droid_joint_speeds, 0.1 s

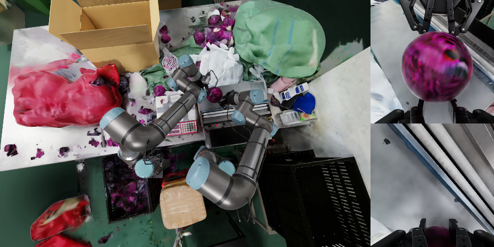R joints 58 -103 124 -113 -62 -91, 459 -237 217, 27 38 -88, -85 52 -4, 40. L joints 53 -70 91 -120 -120 -101, 517 -134 219, -20 -48 -86, -89 46 -5, 40. Camera 72 -4 1198, 22 1 -98, 2 -100 -1

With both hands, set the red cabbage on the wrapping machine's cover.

[-0.01, 0.00, 0.02, -0.02, 0.00, -0.01, 0.54, 0.00, 0.01, 0.01, -0.02, 0.00, 0.01, 0.55]
